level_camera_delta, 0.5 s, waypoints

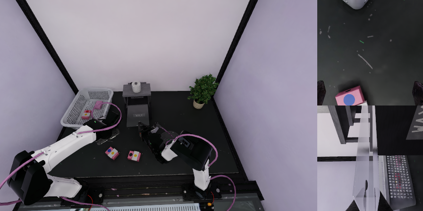R -97 698 451, -54 0 84, 0 100 0, 8. L -282 713 388, -28 86 43, 81 -3 59, 80. Camera 847, 2 76 65, 100 -2 0

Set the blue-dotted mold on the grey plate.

R500500500500500500492 L543554422499465506500
